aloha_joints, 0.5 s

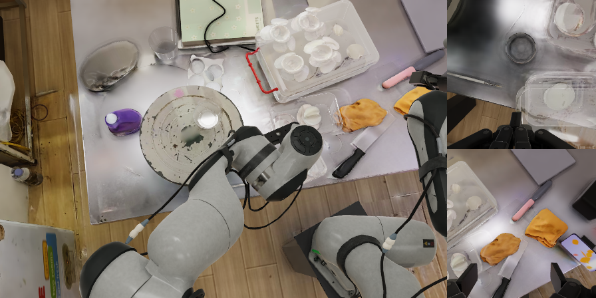R joints -31 -49 -21 -153 -18 124 4, 234 -624 351, 24 -24 -94, -71 -71 0, 89. L joints -39 26 -29 -112 15 132 -72, 244 -251 107, -3 2 -100, -7 -100 -1, 1. Camera 143 -4 1302, 20 -11 -97, -47 -88 0
[-0.682, 0.453, -0.498, -1.959, 0.259, 2.310, -1.253, 0.02, -0.545, -0.862, -0.363, -2.676, -0.308, 2.173, 0.078, 0.99]

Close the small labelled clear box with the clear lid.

[-0.713, 0.509, -0.471, -1.939, 0.297, 2.363, -1.302, 0.00, -0.545, -0.862, -0.363, -2.676, -0.308, 2.173, 0.078, 1.00]
